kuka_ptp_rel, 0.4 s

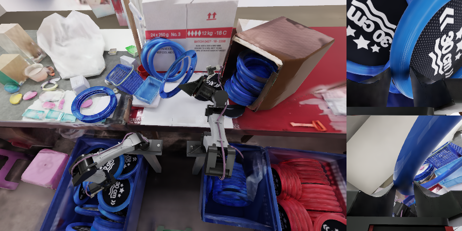R joints -4 42 26 54 -63 77, 188 -35 345, 43 86 28, 73 -15 -66, 35. L joints 128 166 68 23 15 -8, -168 481 -310, 4 36 -93, 71 64 28, 36. Camera -299 -40 866, 52 6 -85, 5 -100 -4

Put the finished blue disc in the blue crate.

R: PTP_REL {A1 0.00, A2 -0.01, A3 -0.01, A4 -0.25, A5 0.00, A6 -0.19}
R: GRIP(0.0)
L: PTP_REL {A1 0.02, A2 1.65, A3 1.16, A4 0.44, A5 0.00, A6 0.02}
L: GRIP(0.0)
